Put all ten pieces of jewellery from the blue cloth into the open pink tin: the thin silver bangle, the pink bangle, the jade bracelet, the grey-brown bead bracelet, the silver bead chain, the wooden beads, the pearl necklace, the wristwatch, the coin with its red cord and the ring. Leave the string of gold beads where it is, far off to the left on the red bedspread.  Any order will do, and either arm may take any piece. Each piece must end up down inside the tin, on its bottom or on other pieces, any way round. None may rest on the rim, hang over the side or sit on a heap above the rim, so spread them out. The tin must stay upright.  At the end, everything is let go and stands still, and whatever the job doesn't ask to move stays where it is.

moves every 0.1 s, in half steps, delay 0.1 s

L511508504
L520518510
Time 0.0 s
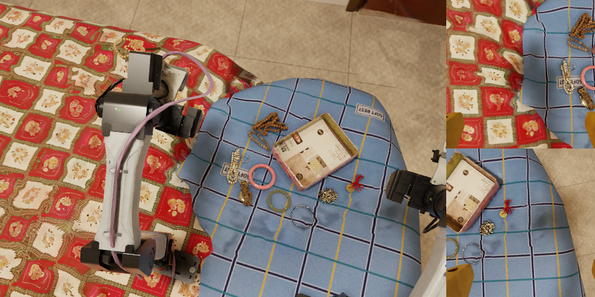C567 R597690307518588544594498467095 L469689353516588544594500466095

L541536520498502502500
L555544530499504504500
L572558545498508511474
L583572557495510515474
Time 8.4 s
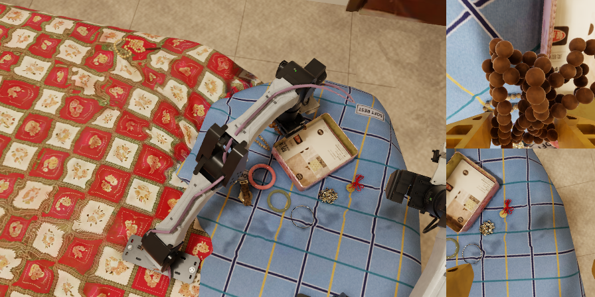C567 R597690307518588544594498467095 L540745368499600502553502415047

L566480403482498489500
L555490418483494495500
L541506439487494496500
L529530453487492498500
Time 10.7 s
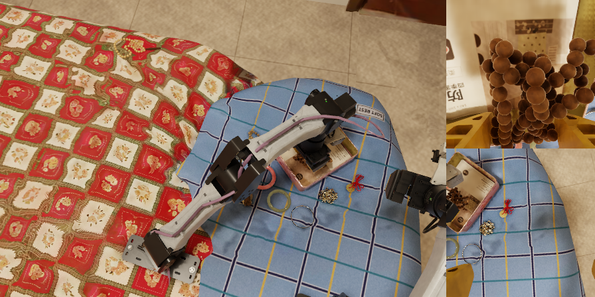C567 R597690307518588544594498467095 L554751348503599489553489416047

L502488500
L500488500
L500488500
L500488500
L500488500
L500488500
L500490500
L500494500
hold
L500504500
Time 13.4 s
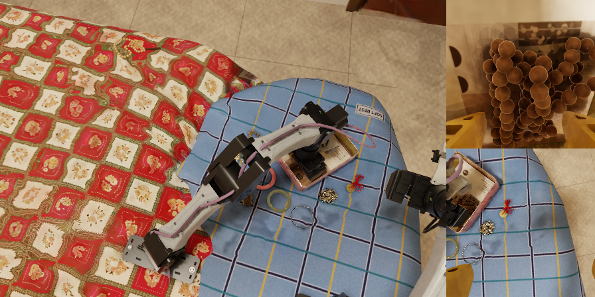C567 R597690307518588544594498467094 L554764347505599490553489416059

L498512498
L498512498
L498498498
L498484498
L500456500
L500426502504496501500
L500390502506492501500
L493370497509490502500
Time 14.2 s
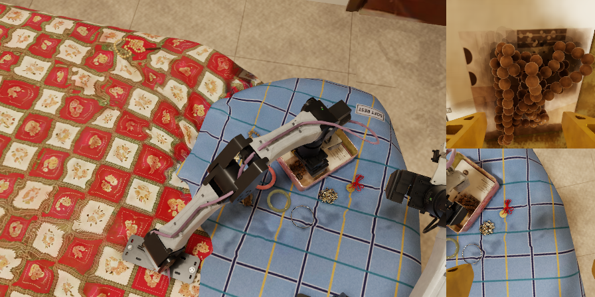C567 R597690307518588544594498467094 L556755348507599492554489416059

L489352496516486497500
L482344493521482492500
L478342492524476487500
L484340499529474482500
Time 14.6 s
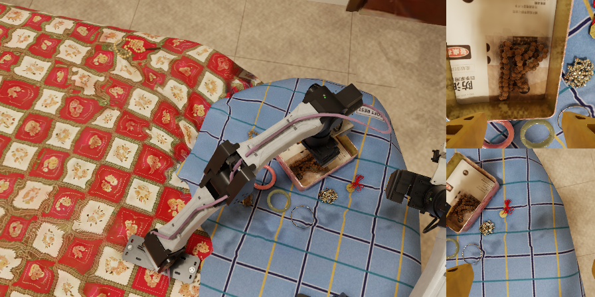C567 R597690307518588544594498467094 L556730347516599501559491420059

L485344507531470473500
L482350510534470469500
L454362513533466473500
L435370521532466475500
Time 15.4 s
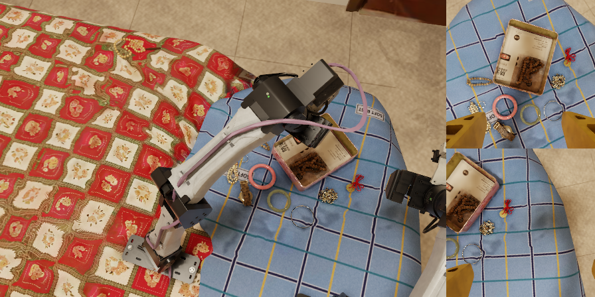C567 R597690307518588543594498467094 L536687347533588533577494437059

R464554501496500501500 L333520534495468527500
R449566502494502501500 L334516527497472523500
R434586505487504505460 L335512523501478516500
R428602506481506506460 L338506525504482509500
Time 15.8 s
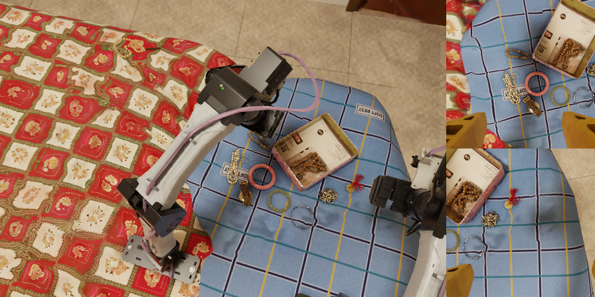C567 R588702307513591538595498470075 L508689350519592534588499453059

R422616508475510507460 L348506525509486502500
R420624506471512508473 L361504530512490498500
R422626508469514508483 L382504530513496495500
R424628507467514509500 L397502535513500495500
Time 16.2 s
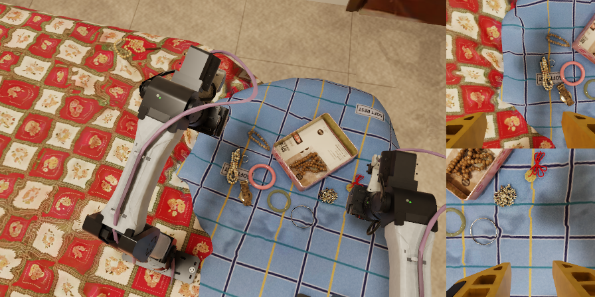C567 R573722307508597521596498473029 L481689351514591539594500466059

R432624508471514506500 L413504536511504496500
R438616506475514505500 L423506534510508498500
R452606506480512504500 L439506531508510498500
R462596506487510505500 L449504529508512498500
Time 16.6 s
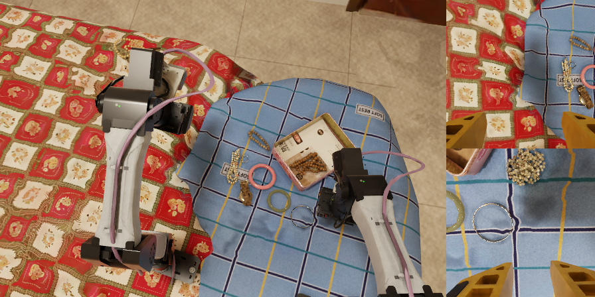C567 R563740307505600505596497471029 L467689352514589542596499470059

R474584503491508504500 L462502526506512499500
R480574502493506506500 L468504525504510501500
R486558501497504505500 L482504522504510501500
R490548500 L490506522502508502500
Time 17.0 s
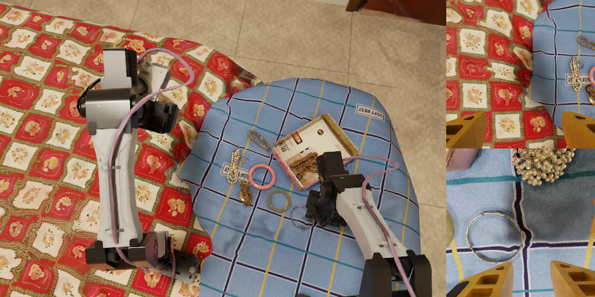C567 R560753308505600500595495468029 L460688353516588544595499469059

R491530498 L496506521502506502500
R491518496 L496506521
R492510491 L496506521
R493508487494502501500 L496506521
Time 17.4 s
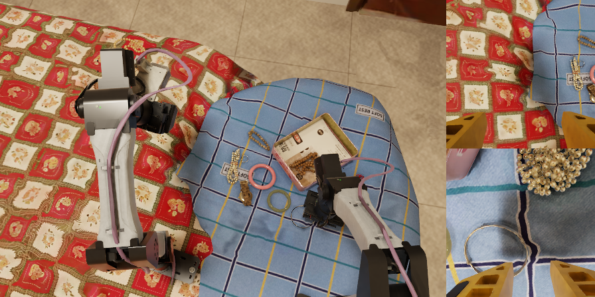C567 R560757310504600503594497467029 L460688353516588544594499467059

R494508483492502502500 L496506521
R494508483492500502500 L496506521
R494508483492500502500 L496506521
R494508481492500502500 L496506519
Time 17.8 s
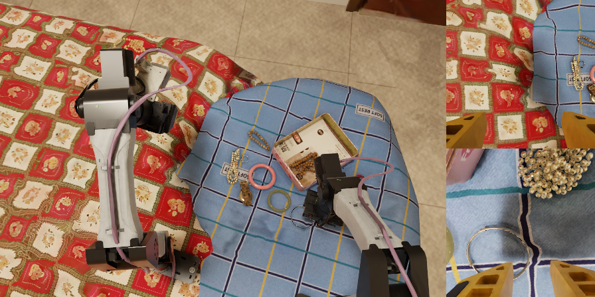C567 R560757311504600503594497467029 L460688354516588545594500466059

R494508481490500502500 L495508517
R494508481490500502500 L496506513
R494508481490500502500 L496504509
R494508481492500502500 L497504507
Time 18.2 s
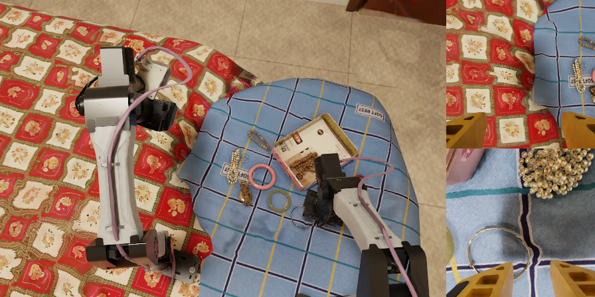C567 R560757311504600503594497467029 L460688355517588545594500466059

R494508481492500502500 L497504507
R496506482492500500500 L497504507
R497506484492500500500 L497504507
R497506484492500500500 L497504507
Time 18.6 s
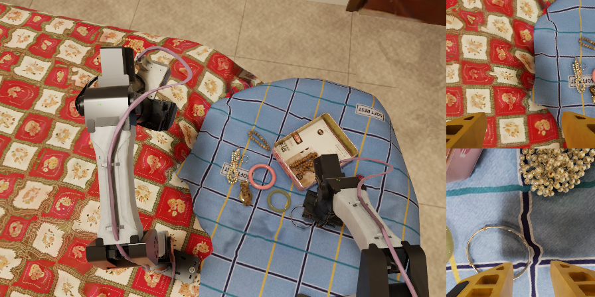C567 R559757310504600503594497467029 L460688355517588545594500465059

R497504484492500500500 L497504507
R497504486494500501500 L497504505
R497502486494500501500 L496502503
R497504486494500501500
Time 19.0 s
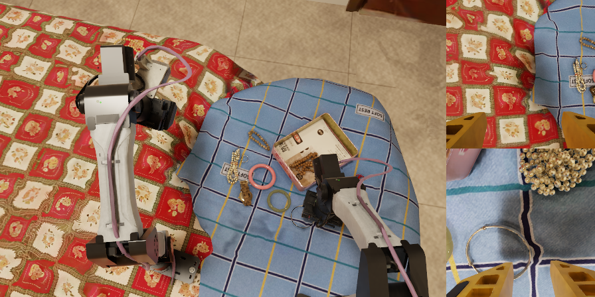C567 R559758310504600502594497467029 L460689356516588544594500466059

R497502486494500501500
R497502486494500499500
R499504486494500499500
R499504486494500499500
R499502486494500501500
R498512480494500501500
R497522474494500499500
R497530474494500499500
R497532484
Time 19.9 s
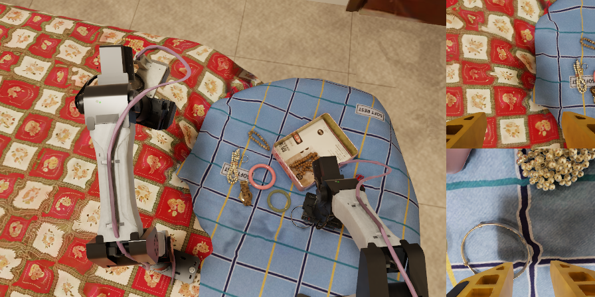C567 R559760308504600500594497467029 L459689356516588545594500466059

R497530495
R497532496
R497528495
R497526495
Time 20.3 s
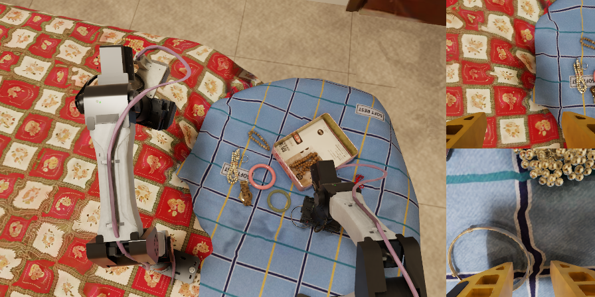C567 R559763308504600500594497467029 L459689356516588544594500466059

R498520490496500501495
R498520490496500501495
R496520491496500501494
R494520491496500503494
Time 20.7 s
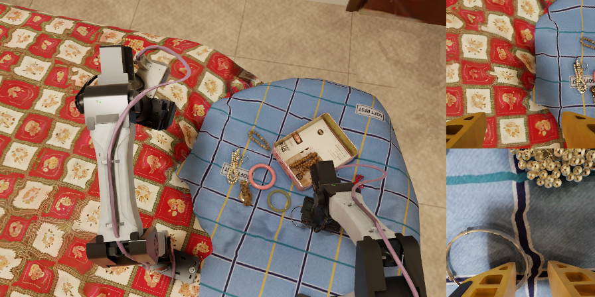C567 R559764307505600500594496467024 L459689356516588544594500466059

R494520491496500503494
R492520491497500505494
R492520491497500505494
R490520492497500507494
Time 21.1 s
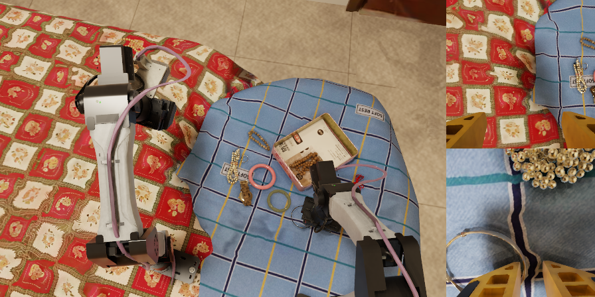C567 R560764307506600500594494467016 L459689356516588544594500466059

R488520492497500507494
R488520492497500507495
R486520493496500509495
R486520491496500509495
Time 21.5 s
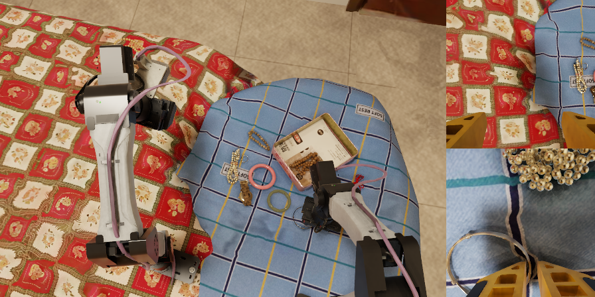C567 R560764308507600501594493467007 L459689356516588544594500466059

R488518490496500509495
R485518489496500509500
R485518489496500509500
R485518489496500509500
R485518489496500509507
R487490488496500509500
R487464488496500509500
R489432498496508509500
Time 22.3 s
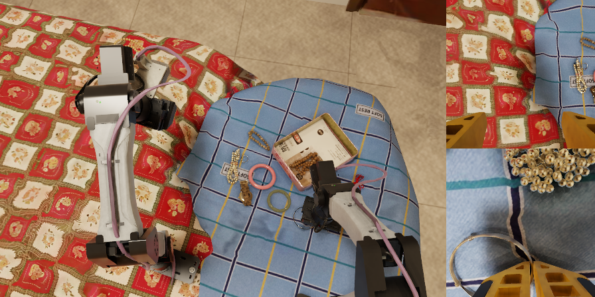C567 R560764308506600501594494467003 L459689356516588544594500466059

R496402511499514504500
R508386551503530504500
R519388572500542502500
R532422598496556503500
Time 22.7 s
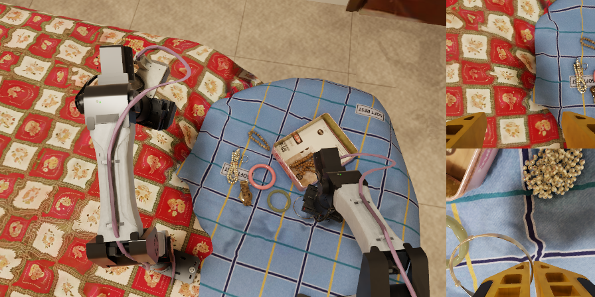C567 R559750315503600504592499460003 L459689356516588544594500466059

R539460611491564504500
R541492614489568504500
R540500618491570504500
R535498615495564505500
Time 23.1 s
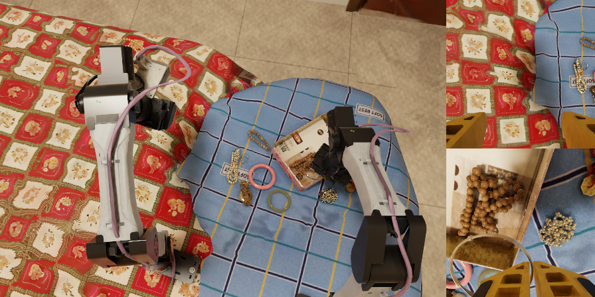C567 R565743337503600504576500435003 L459689356516588544594500466059

R534496609497560505500
R530502590495550505500
R528510576493542504500
R521522553491530504500
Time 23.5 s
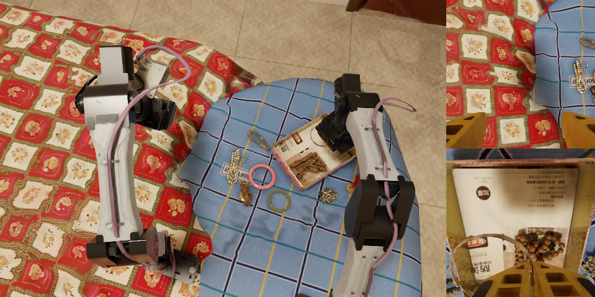C567 R571744361502600507553505415003 L459689356516588544594500466059

R518530539490524502500
R513534514488516502500
R511534502490510502500
R507522493492506502500
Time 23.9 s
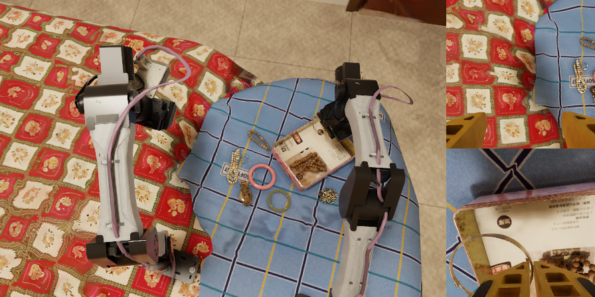C567 R572749368502600505546503411003 L459689356516588545594500466059

R507510493494504501500
R507508493494504501500
R507508493494502501500
R505508493
R507508493
R507508493
R505508493
R507508493
R507508493
R505508493
R507506493
R507508493
R507508493
R507508493
R507508493
R507508493
R505506495
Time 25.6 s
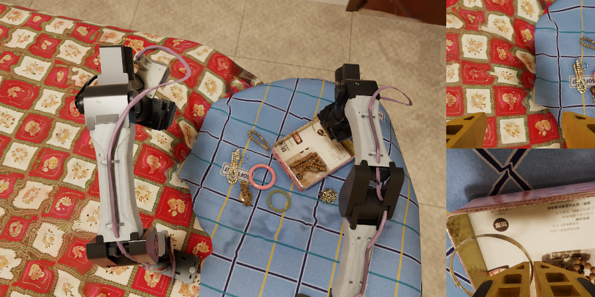C567 R573749367501600504545503411003 L459689356516588545594500466059

R503502495
hold
R498496500
R498496500
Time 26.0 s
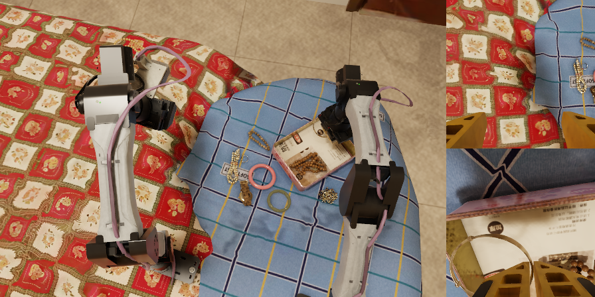C567 R573751366501600502544501410003 L459689356516588545594500466059

R498496500
R498496500
R498496500
R498508500
R498520500
R498542500
R498560498
R498558500
R499548506
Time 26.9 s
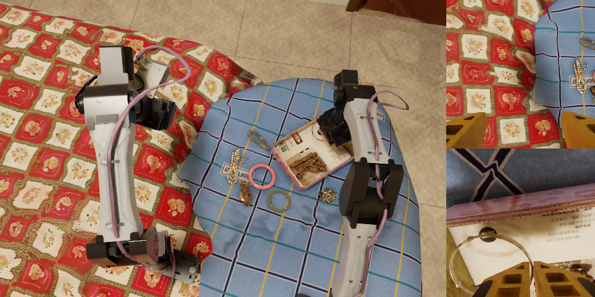C567 R573756366501600500544500410003 L459689356516588545594500466059

R500540508
R499538506
R499536504
R498536502
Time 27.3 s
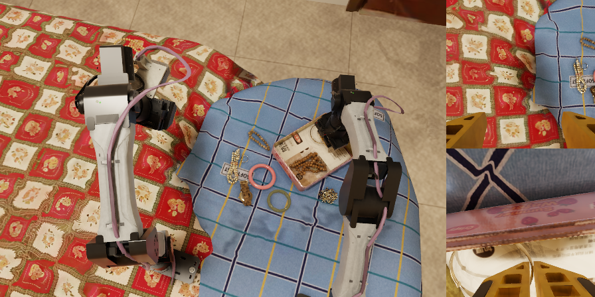C567 R573762366501600502544501410003 L459689356516588545594500466059

R498530500
R498524498
R497520496500500500514
R497520495500500500511
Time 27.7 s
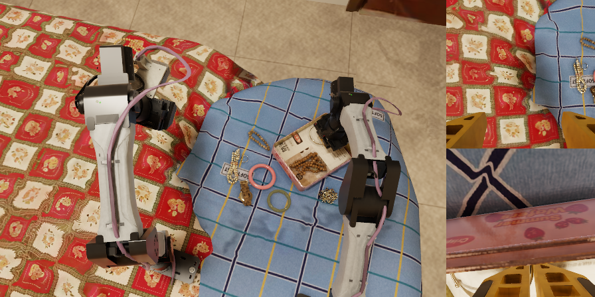C567 R573764367501600502544502410005 L459689356516588545594500466059

R497518495500500500506
R498516492
R498516490
R498516488
R498500488
R498486488
R487458486
R474430485
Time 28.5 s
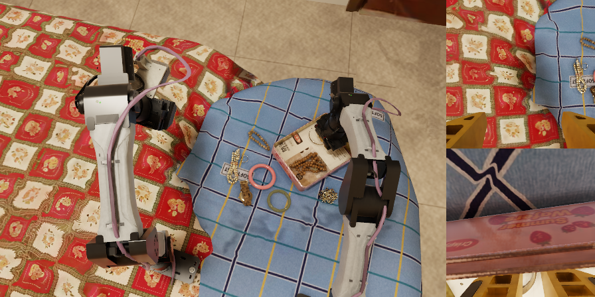C567 R573764367501600503544502410014 L459689356516588545594500466059

R440410473498500498500
R408396470
R369406459504500499519
R351426450504500499519
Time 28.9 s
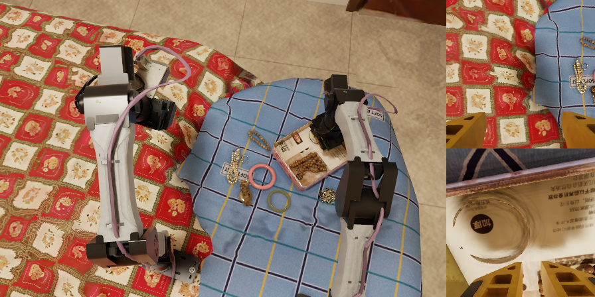C567 R565757364501600500544499410018 L459689356516588545594500466059

R356456441500504500510
R364476442498506500500
R381488446500508500500
R389488455502508500500
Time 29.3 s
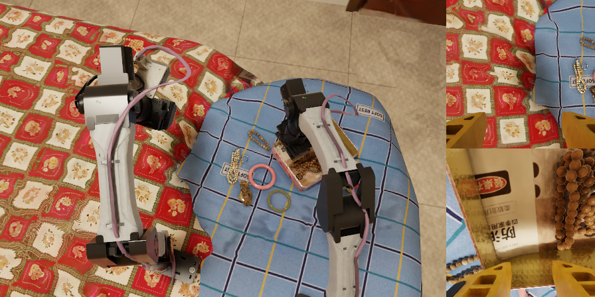C567 R539753355501600497547497412032 L459689356516588545594500466059

R405494464506508501500
R417504472506508501500
R441518479506508501500
R457522488507508503500
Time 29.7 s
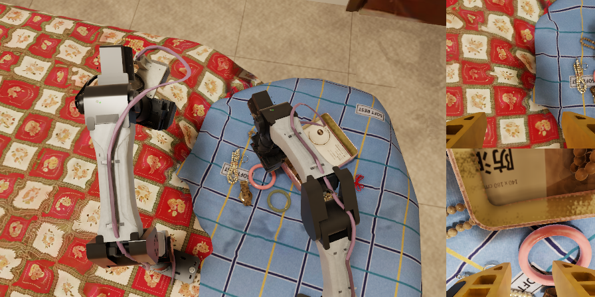C567 R526756349502600496546496411032 L459689356516588545594500466059

R477526497507506503500
R487526498506504501500
R492516500
R491508498
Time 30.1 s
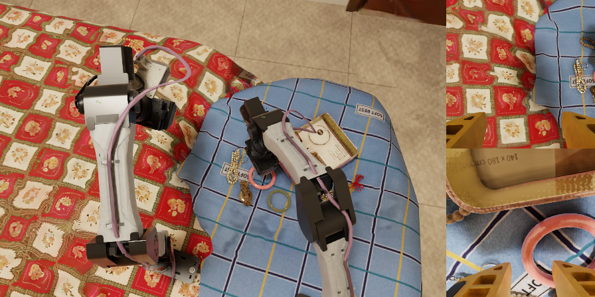C567 R522760349501600499543498410032 L459689356516588545594500466059

R493504497
R494502493
R494502491
R496502491
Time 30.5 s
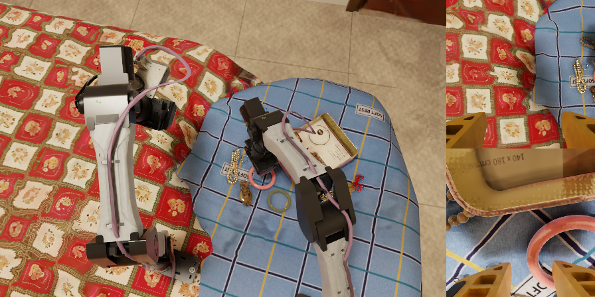C567 R522760350500600500543500410032 L459689356516588545594500466059

R496502491
R496502491
R496502491
R496502491
R496500491
R497496496
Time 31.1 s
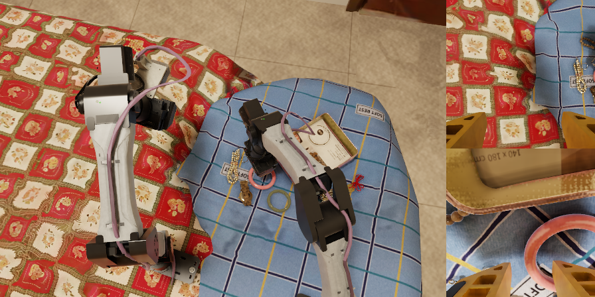C567 R522761349500600499543499410032 L459689356516588545594500466059

R500494500
R503492504
R503492504
R503492504
R502492502
R503492504
R503494504
R502494502
R502492502
R502492502
R502492502
R502492502
R502492502
R502500502
R502506502
R502514502
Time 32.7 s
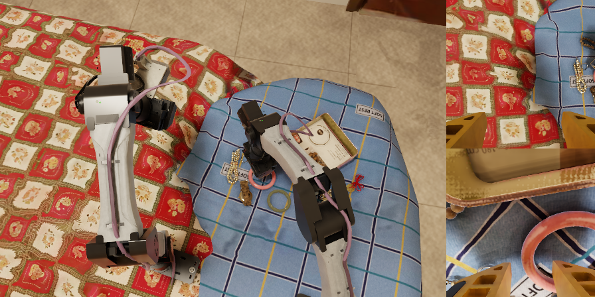C567 R521762348501600499543499410032 L459689356516588545594500466059

R503520504
R501524506
R501528506
R501528504
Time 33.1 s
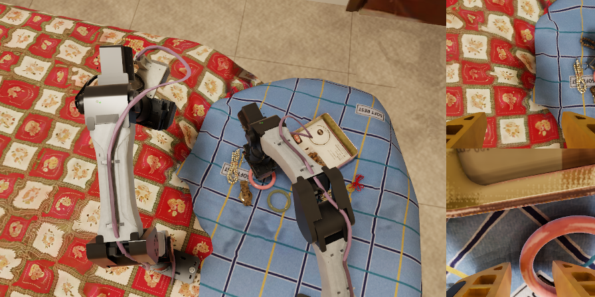C567 R521764348500600500543500410032 L459689356516588545594500466059

R502532502
R504528499498500498495
R504524499498500498495
R504524499498500498494
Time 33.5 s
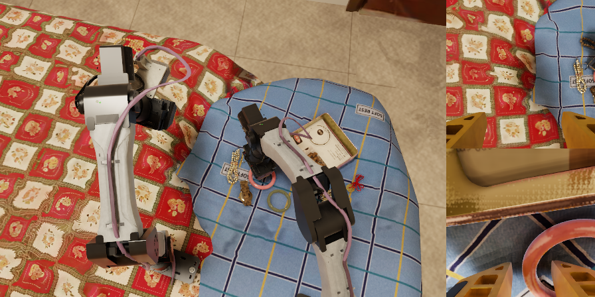C567 R521765348500600501543501410030 L459689356516588545594500466059

R504524501498500498494
R504524501498500498494
R502524502498500498494
R504522499498500498494
